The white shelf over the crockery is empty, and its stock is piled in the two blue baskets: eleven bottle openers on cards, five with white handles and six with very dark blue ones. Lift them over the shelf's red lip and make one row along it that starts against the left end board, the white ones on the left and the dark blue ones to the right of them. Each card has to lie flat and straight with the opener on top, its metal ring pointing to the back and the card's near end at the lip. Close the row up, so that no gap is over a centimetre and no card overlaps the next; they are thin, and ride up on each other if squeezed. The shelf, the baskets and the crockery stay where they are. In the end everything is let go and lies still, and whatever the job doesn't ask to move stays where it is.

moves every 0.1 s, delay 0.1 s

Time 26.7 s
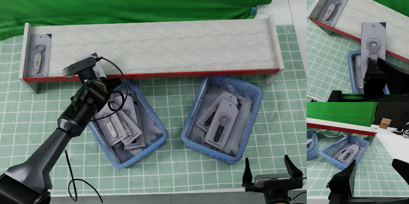C570 R576724291503539592599484504100 L454719345490589545593492536020

L480500526499509501500
L477499529499510501500
L473499533499511502500
L478499526499508501500
L478500526499509501500
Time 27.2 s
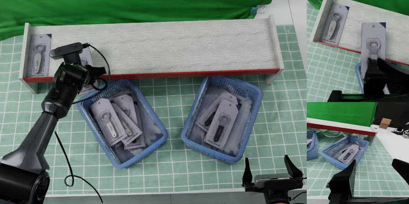C570 R576724291503539592599484504100 L443720355492590542597497524020

L475501527498509501500
L471501531498511502500
L476501523498508502500
L478503521499507501500
L480504519499506501500
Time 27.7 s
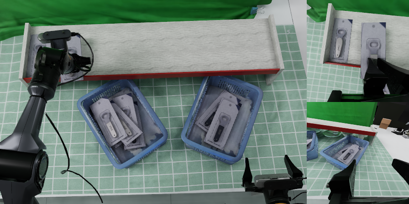C570 R576724291503539592599484504100 L433721364494592540599502512020

L482504519499506501500
L482504517499505500500
L485503514499504500500
L489501511500503499500
L493503508
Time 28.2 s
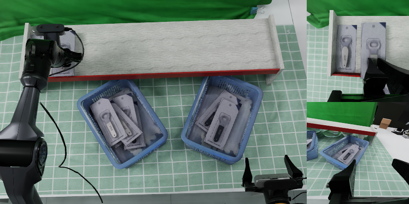C570 R576724291503539592599484504100 L426724370494593537600505504020

L495504506
L496505506501501498500
L496506506
L495507506
L496506506
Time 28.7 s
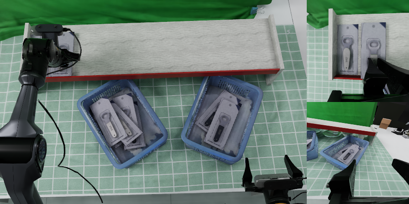C570 R576724291503539592599484504100 L424726371495593536600505502020

L497504506
L498503505
L499502505
L499501505
L499501505
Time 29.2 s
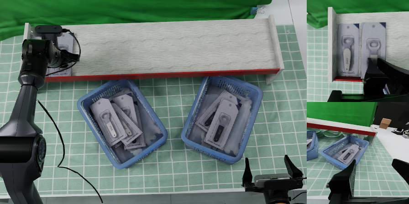C570 R576724291503539592599484504100 L423727371495593536600505502020

L499501505
L499501504
L499500502
hold
hold
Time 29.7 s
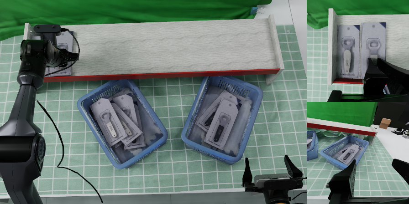C570 R576724291503539592599484504100 L423727372496593537600503502020

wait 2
L500500498
L499501497
L499502497
L499500499
L499499499
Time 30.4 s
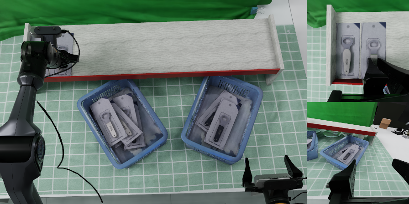C570 R576724291503539592599484504100 L423729371496593537600503502020

L500500499
hold
L500500499
hold
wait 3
L500499499499500500514
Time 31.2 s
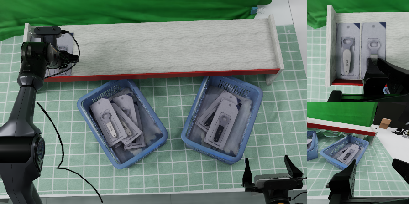C570 R576724291503539592599484504100 L422729371496593538600503502020

L500499499499500500514
L500496499499500500508
L500492499
L500485499
L500479500
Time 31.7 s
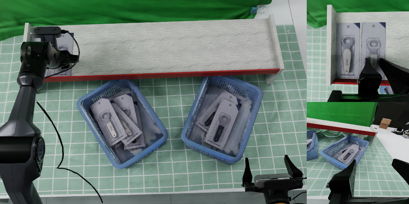C570 R576724291503539592599484504100 L422728371496593537600503502033

L501476498501499500500
L503475495
L512480484501497498500
L520485473500494496500
L523491470499494495500
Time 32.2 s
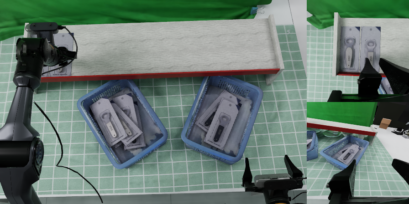C570 R576724291503539592599484504100 L424721368497593538600502505033

L526496470499494495500
L526496469499493494500
L527496468500493494500
L528496468500493494500
L528497468501493494500
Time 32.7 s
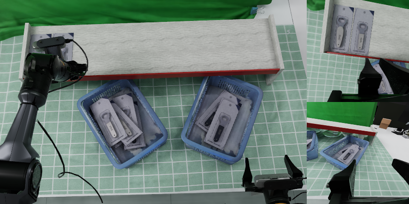C570 R576724291503539592599484504100 L434719354501594535599494515033

L528497468501492494500
L527500468501492494500
L527502468501492494500
L525504469501492495500
L524510470502492494500
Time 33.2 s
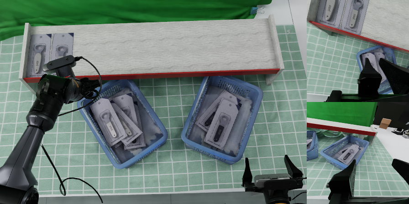C570 R576724291503539592599484504100 L445720340505594534595485526033

L523515472502492494500
L519514479502494495500
L518518481503494495500
L517522482503493495500
L515520484503494496500
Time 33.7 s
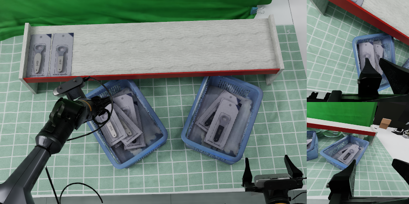C570 R576724291503539592599484504100 L454727328508593536591478536033

L513518486502495496500
L512515489503496496500
L511513490502497497500
L510511492502497497500
L509508494502498498500
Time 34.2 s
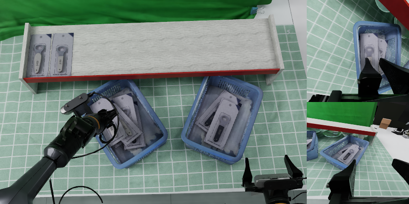C570 R576724291503539592599484504100 L458736322510592538586473543033

L507505496
L506504497502500499500
L505504497
L505505496501500499500
L506505496501500499500
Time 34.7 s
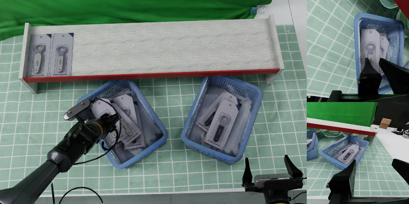C570 R576724291503539592599484504100 L460739320511591539584471546033

L506504497501500499500
L504503498
L503501499
L502501500
L502500500
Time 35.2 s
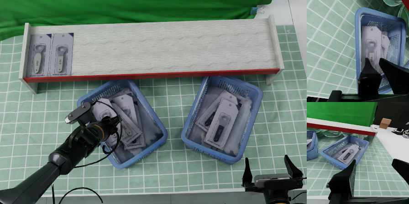C570 R576724291503539592599484504100 L461740319512591540583469547033

L502500500
L502500500
hold
hold
hold
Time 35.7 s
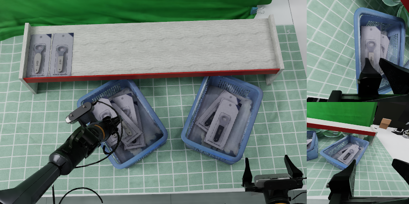C570 R576724291503539592599484504100 L461740319512591540583469546033

hold
hold
L503506502500500501500
L505511504500500502500
L505515504
L504515504
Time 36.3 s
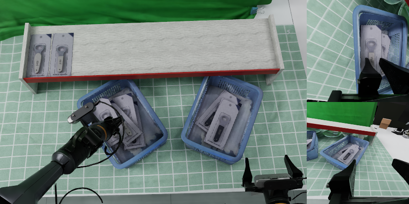C570 R576724291503539592599484504100 L462742319510591540584470545033

L504513504
L503513502
L501510500
L500506500
L499503499499500501495
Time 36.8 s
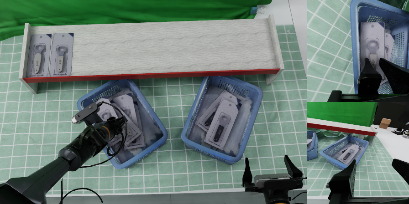C570 R576724291503539592599484504100 L464746321510591541584470545033

L499503499499500501495
L499503499499500501491
L499503499499500501491
L499503499499500501491
L499502499499500501491
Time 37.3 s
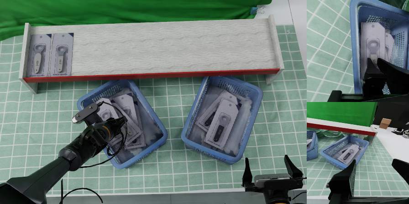C570 R576724291503539592599484504100 L464747321510591541584470545021

L500494499499500501491
L500487499499500500495
L502475499500500500495
L504463500501500499495
L505454501503501501505
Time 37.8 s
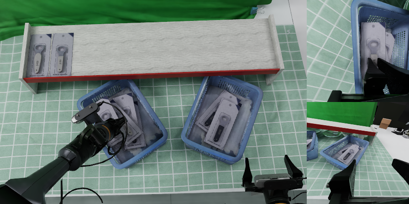C570 R576724291503539592599484504100 L463744320509592539585473545020

L505450502505502502500
L503447501509504505500
L501444502512506508500
L499452503512506508500
L498460503510504506500
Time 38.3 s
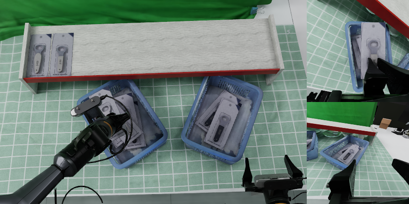C570 R576724291503539592599484504100 L465727320505589545589476538020

L498474503506501503500
L498483502504500501500
L499488502
L499489502503499499500
L500489502502499498500
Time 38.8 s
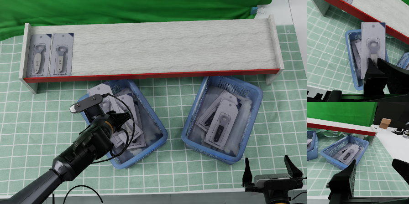C570 R576724291503539592599484504100 L465721320501587550592479534020

L499489502
L500491502
L500495501
L499498500
hold
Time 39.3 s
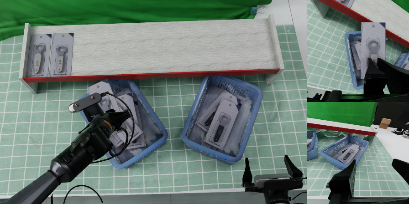C570 R576724291503539592599484504100 L465719321502586551591477534020

hold
hold
hold
L497500508500502501500
L493500516500503502500
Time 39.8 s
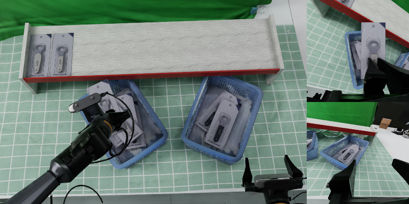C570 R576724291503539592599484504100 L465718321503586551591477534020

L489500528499505504500
L487502536499507505500
L489503536499508505500
L489503538499509504500
L488503540499509504500
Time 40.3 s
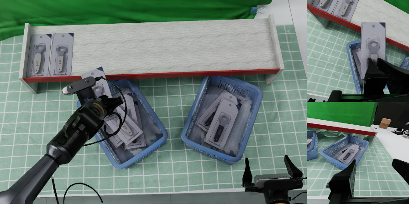C570 R576724291503539592599484504100 L459718332500587549594483529020

L487503542499509504500
L487503542498510505500
L487504543498510505500
L486505541497509505500
L486507540496508506500
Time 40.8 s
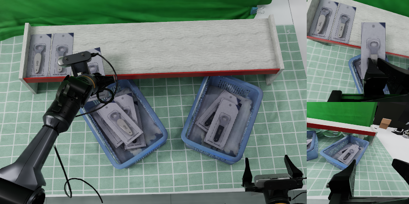C570 R576724291503539592599484504100 L452718349501588547598490517020

L486508539496508506500
L486508538495508505500
L491507525496506503500
L491509521497505503500
L492511519497504503500
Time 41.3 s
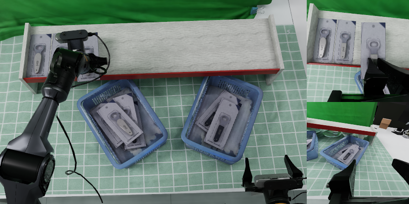C570 R576724291503539592599484504100 L446720364500591542600497508020

L492512519497504503500
L492511516497504502500
L494510513497503501500
L496508510498502501500
L497509506
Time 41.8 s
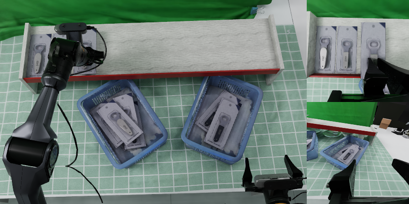C570 R576724291503539592599484504100 L443723371499592540600500503020

L497510503
L497511502
L497513502499500500500
L498514502
L499513502
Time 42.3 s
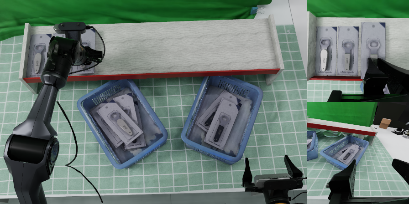C570 R576724291503539592599484504100 L442724372498592538600501502020

L500510502
L500508502
L500507502
L500507502
L501507502
L501506502
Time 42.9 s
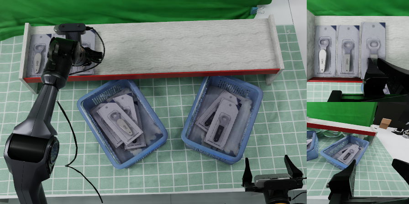C570 R576724291503539592599484504100 L441726372499592538600501502020

L500504501
hold
hold
hold
hold
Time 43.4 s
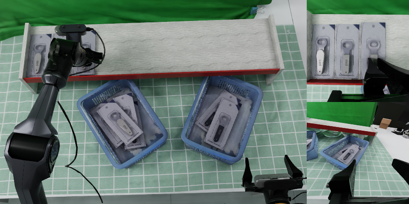C570 R576724291503539592599484504100 L441728372499592538600500502020

L499499498
L498499496
L498500497
L499498498
L499498499
L499499499
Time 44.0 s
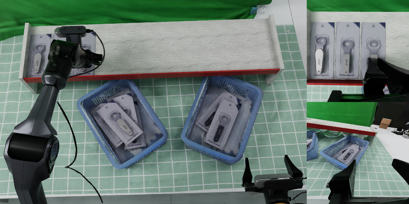C570 R576724291503539592599484504100 L441729372499593538600501502020

hold
hold
L500498499
L500498499
L500498499
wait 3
L500498499499500500514
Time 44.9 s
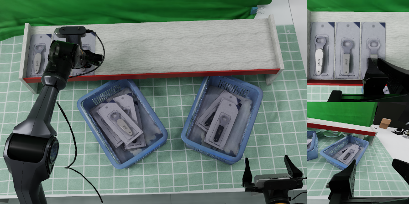C570 R576724291503539592599484504100 L441729372499593538600501502020

L500498499499500500514
L500495499499500500508
L500491501
L500485501
L500482500
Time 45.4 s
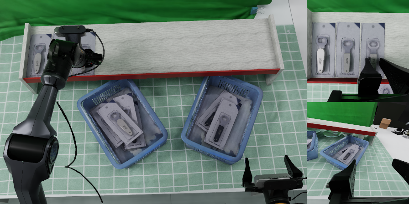C570 R576724291503539592599484504100 L441727372499593537600500502032

L502479497502499500507
L504478494503498499507
L511484483502494500500
L518493471499491500500
L523501465497489500500
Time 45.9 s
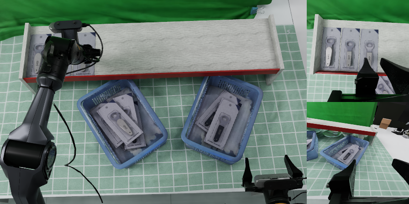C570 R576724291503539592599484504100 L442718369498591541600499507039

L525504463497489500500
L524504462498488500500
L523504462498487500500
L516503473498491501500
L515504473499490500500
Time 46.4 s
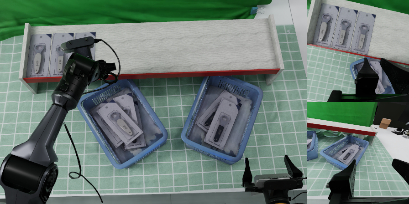C570 R576724291503539592599484504100 L453718354493592538597498523039

L517505469500489500500
L521507463500487499500
L516505474500491499500
L514511475499491500500
L515517472497489501500
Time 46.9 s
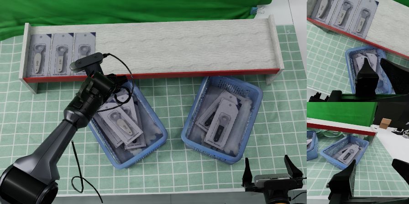C570 R576724291503539592599484504100 L460719343490592537593495536039

L516520471497488501500
L515526471495488502500
L513531473493488503500
L510530477493490503500
L508531479493491504500
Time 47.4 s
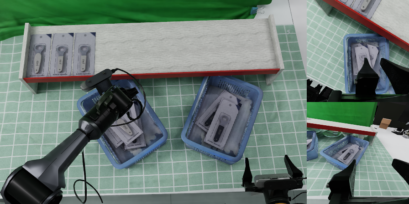C570 R576724291503539592599484504100 L468726333486594532586495551039

L507529482494492504500
L506527483494493503500
L504524485494494503500
L503520487495495503500
L502516489496497503500
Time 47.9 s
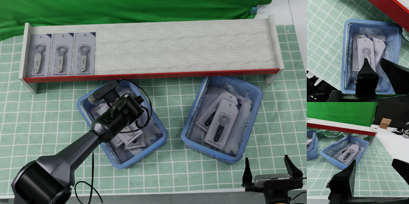C570 R576724291503539592599484504100 L471734328482595525580499559039

L502515489496497503500
L502514490496497503500
L502515490496497503500
L502515489496498503500
L502515489496498503500
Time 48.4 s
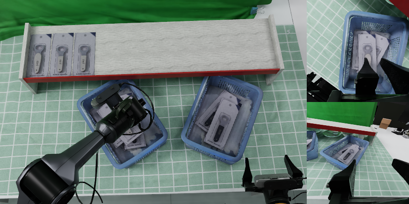C570 R576724291503539592599484504100 L472737325481596522578501563039

L501513491496498503500
L499511492496499503500
L499508494497499503500
L499507494497500503500
L499507495498500503500
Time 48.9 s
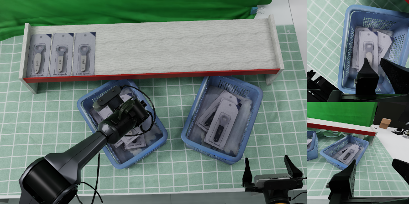C570 R576724291503539592599484504100 L473739324481596520577502564039

L499507495498500503500
L499505496
L498503497
L498502499
hold
